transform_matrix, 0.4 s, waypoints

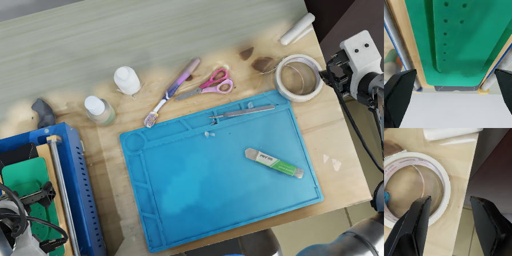R 329 -333 56, 64 14 -76, 20 -98 -1, 38. L 250 271 138, 41 2 -91, -6 100 0, 79. Camera 165 8 760, 18 -5 -98, -29 -96 0
right matrix: 0.744 0.204 0.636 0.329 0.150 -0.979 0.138 -0.333 0.651 -0.007 -0.759 0.056; gripper: 0.038
left matrix: -0.909 -0.056 0.413 0.250 -0.052 0.998 0.020 0.271 -0.414 -0.003 -0.910 0.138; gripper: 0.079

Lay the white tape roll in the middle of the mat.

right matrix: 0.739 0.203 0.642 0.330 0.151 -0.979 0.136 -0.333 0.657 -0.004 -0.754 0.059
left matrix: -0.911 -0.056 0.408 0.248 -0.052 0.998 0.021 0.270 -0.409 -0.002 -0.913 0.152; gripper: 0.080
